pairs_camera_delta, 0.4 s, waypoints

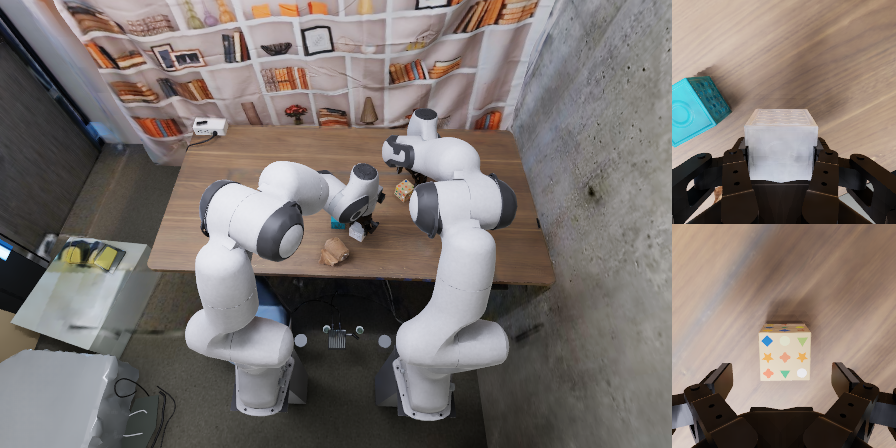R 278 -174 1368, 0 50 86, 62 68 -40, 85. L 84 16 1277, 1 50 87, 84 47 -27, 44. Camera 1197, 0 -50 -86

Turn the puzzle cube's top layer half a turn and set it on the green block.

R: position x=+0 y=+0 z=+0 | L: position x=+0 y=-14 z=-32 rotation rx=-0.2 ry=-0.1 rz=-0.5 grip=-40
